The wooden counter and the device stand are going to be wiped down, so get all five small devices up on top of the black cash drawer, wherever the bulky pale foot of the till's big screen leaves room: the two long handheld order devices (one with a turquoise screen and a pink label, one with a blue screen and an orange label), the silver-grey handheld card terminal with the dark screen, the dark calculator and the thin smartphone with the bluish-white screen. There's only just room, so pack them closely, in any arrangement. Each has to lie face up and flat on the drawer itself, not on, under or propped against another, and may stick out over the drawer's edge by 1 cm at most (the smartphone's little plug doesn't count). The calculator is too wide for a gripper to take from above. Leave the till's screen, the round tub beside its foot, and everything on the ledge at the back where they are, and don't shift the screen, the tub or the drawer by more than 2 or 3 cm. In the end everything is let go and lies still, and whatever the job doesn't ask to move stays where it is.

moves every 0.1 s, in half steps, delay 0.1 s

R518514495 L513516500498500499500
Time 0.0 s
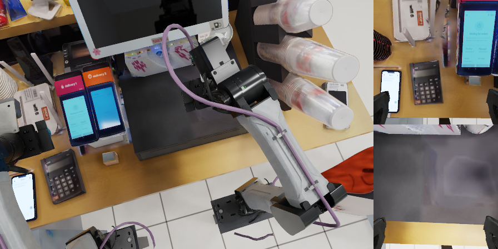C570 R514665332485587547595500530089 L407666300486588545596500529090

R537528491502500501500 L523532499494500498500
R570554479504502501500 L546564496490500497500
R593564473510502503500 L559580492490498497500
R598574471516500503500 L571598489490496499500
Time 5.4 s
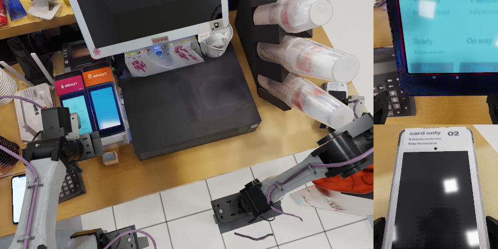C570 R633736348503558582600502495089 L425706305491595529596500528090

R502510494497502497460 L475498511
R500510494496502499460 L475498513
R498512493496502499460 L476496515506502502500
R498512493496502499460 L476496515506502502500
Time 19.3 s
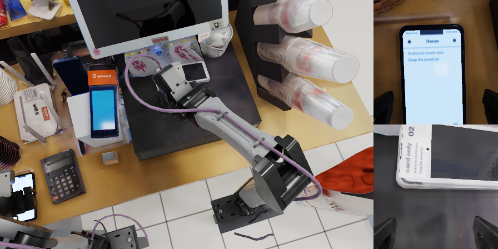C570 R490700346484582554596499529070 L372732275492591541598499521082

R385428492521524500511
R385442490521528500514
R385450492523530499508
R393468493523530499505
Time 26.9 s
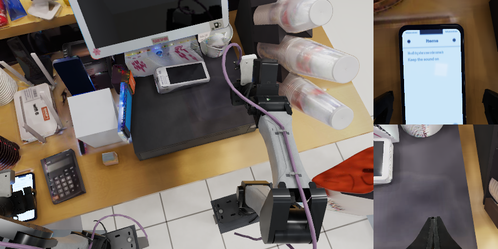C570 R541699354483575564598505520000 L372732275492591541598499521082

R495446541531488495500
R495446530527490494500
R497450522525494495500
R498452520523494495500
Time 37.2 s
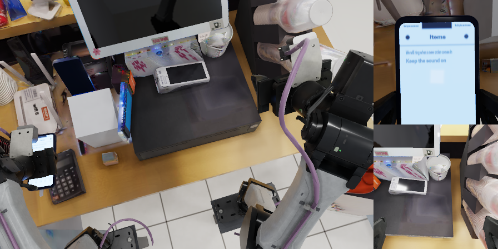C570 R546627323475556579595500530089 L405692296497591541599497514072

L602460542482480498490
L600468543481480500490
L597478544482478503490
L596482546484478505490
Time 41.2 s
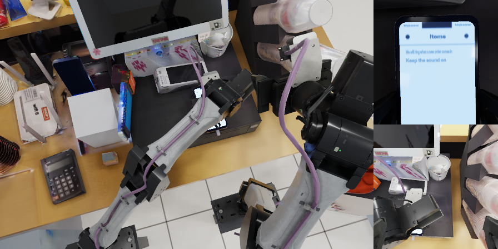C570 R546627323475556579595500530089 L519707340488591540597502526072

L503508503
L506518508
L507528511499500496490
L508536509
L508542507
L507538504
L507530504
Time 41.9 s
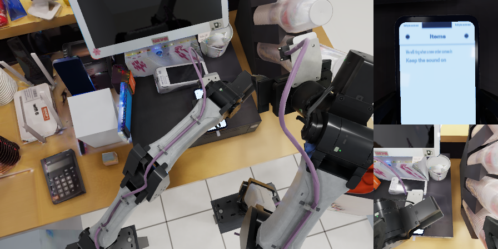C570 R546627323475556579595500530089 L520710340488591540597502526072

L505524504
L505514504
L504512501
L502512501496502499514
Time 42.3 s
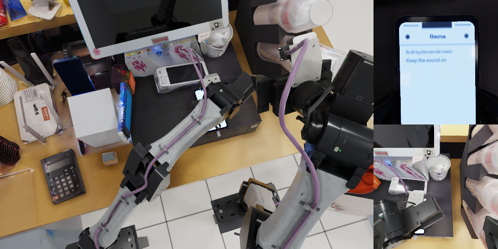C570 R546627323475556579595500530089 L520712340488591540597501526072

L500512500496502499511
L500512500496502499510
L501512498
L497512497
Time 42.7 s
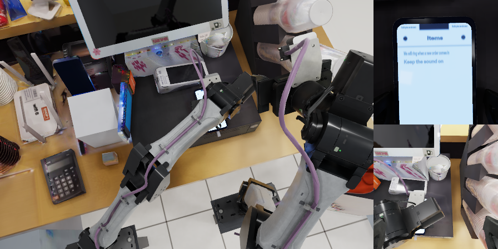C570 R546627323475556579595500530089 L521712341489591541597500525083

L497508497
L497508497
L497508497
L497508497
L497508497
L497490497
L495470496
L490450499
L484430499
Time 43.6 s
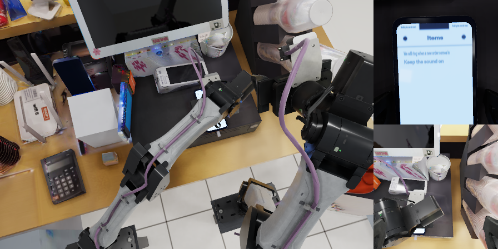C570 R546627323475556579595500530089 L521711341490592539597500525083

L465428499503504503500
L444432497502506507500
L411428496501510509492
L394394503510514503492
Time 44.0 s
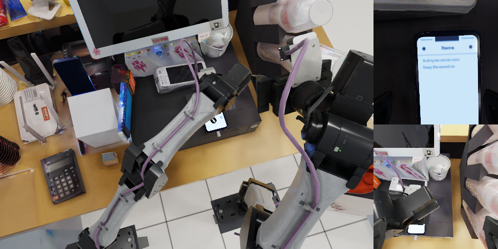C570 R546627323475556579595500530089 L515707341489592536597503523082

L372370505520518496484
L367362509528522492488
L363374508532526492482
L369386510536530493488
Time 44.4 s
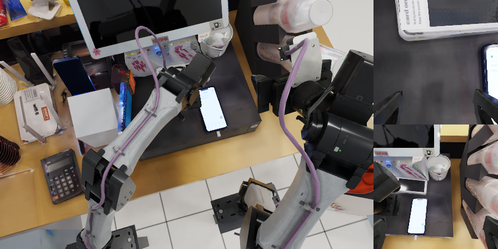C570 R546627323475556579595500530089 L491695340489592537598505518062

L372408511538530493493
L376416512542530495500
L398434524540528494500
L417448534539526496500
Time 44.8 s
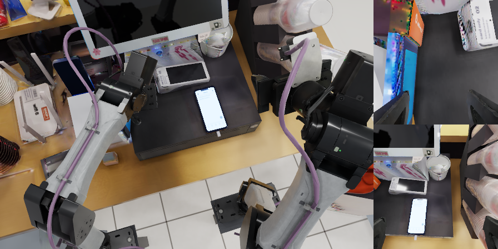C570 R546627323475556579595500530089 L465686337495589546600501510053

L459470543533522496500
L486490544528518499500
L505494542524514497500
L510494541522508497500
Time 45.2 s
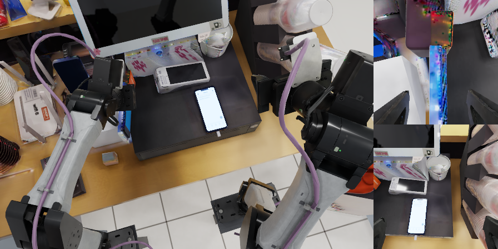C570 R546627323475556579595500530089 L454689340499585552600499502053

L507480536521504499500
L507474530520502498500
L507472523515500499500
L506472521513500498500
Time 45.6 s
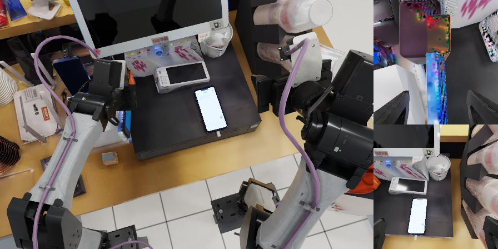C570 R546627323475556579595500530089 L455691342501583555600499499053

L506472519513500498500
L506472519513500498500
L505474516511500499500
L505478512509500499500
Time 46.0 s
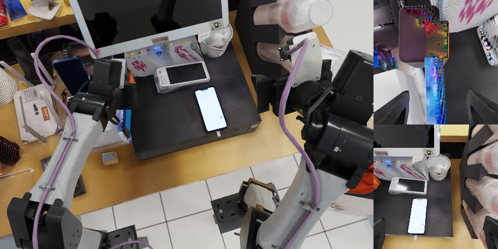C570 R546627323475556579595500530089 L455690344502582557600498499053

L504480508506500500500
L504482506
L503484503
L502490501
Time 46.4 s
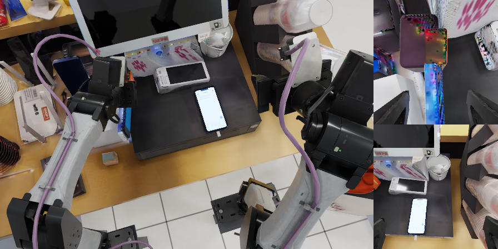C570 R546627323475556579595500530089 L455689345502581559600498499053

L501494498
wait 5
L498510499
L498522499
L500532500500500500493
L501544498500500500493
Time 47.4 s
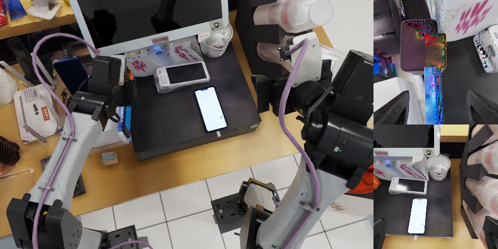C570 R546627323475556579595500530089 L455688345503580560600498499051

L501548498
L500546500
L499540502
L499542502
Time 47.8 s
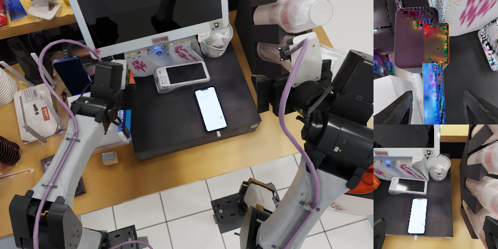C570 R546627323475556579595500530089 L455694345502580560600498499047

L500544500
L501546498
L499546497
L499546497
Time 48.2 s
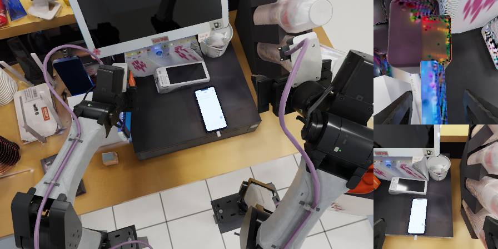C570 R546627323475556579595500530089 L455697345503579561600497499047

L497544497
L497544497
L497538497
L499534497
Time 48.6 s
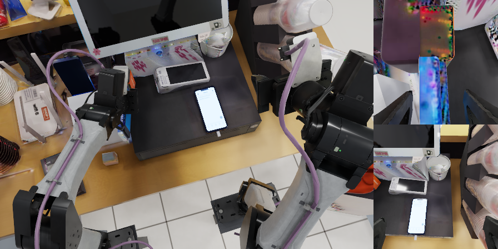C570 R546627323475556579595500530089 L455700345503579562600497499047

L499530496
L500532494493500502500
L498534493493500502500
L498534493493500502500
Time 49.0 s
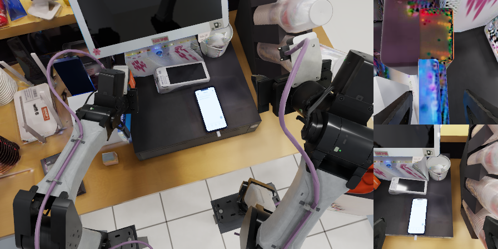C570 R546627323475556579595500530089 L455700346503578562600497499047

L498530493493500502500
L499522496
L500512500
L499512497
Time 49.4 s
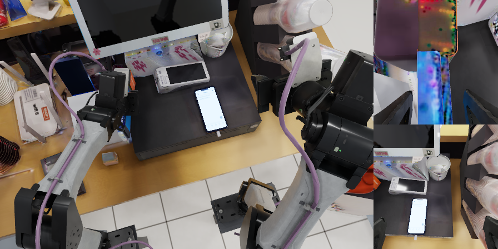C570 R546627323475556579595500530089 L455702345503579561600497499047

L499512497
L499512496
L499512496
L499512496
L497512495
L497512497
L499512496
L499512496
L497508497
L494502498
L496502499
L496502499
L496504499
L497504497
L497502497496500501460
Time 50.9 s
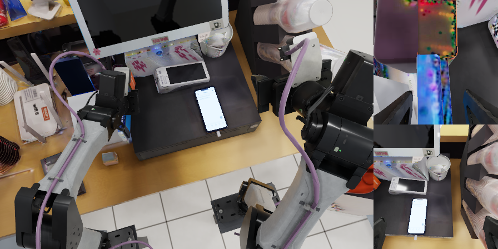C570 R546627323475556579595500530089 L455702346503579562600497499047

L497502497496500501460
L497502495496500501473
L504496495497506497480
L504496495497506497480
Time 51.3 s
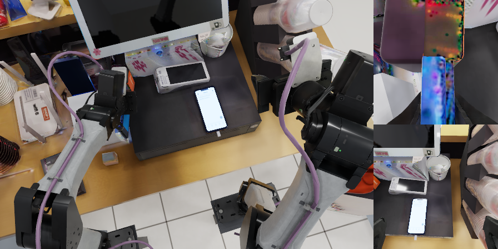C570 R546627323475556579595500530089 L454702346500579561600499502021

L506496496496504499480
L508496494
L506496494
L506496496
L506496496
L506496496
